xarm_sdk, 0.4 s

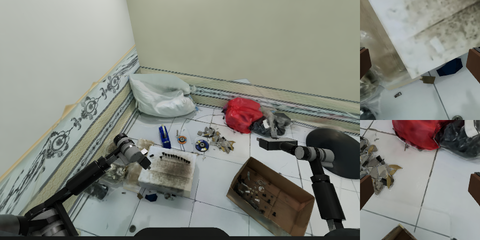R 696 -475 277, 72 0 -69, 1 -100 2, 74. L 576 202 226, 16 -13 -98, -63 -78 0, 74. Base. Camera 134 -1 1072, 67 1 -75, 0 -100 -1
right.set_servo_cartesian([696.4, -474.8, 277.3, 178.6, -46.0, 1.8])
right.set_gripper_position(850)
left.set_servo_cartesian([576.3, 202.2, 225.6, -180.0, -11.7, -39.1])
left.set_gripper_position(850)
base.move(0.0, 0.0, 0.0)

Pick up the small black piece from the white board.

right.set_servo_cartesian([696.3, -474.9, 277.3, 178.6, -46.0, 1.8])
left.set_servo_cartesian([576.3, 202.1, 225.7, -180.0, -11.7, -39.1])
base.move(18.0, -9.2, 0.7)
